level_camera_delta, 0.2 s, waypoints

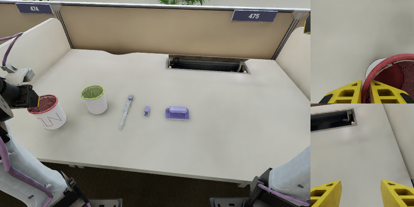R 452 151 439, 27 73 63, 95 -7 -32, 43. L -418 371 380, -2 88 48, 99 -3 10, 8. Camera 505, 0 70 72, 100 0 0

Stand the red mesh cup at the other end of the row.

R500500500500500500501 L540497483495500496494
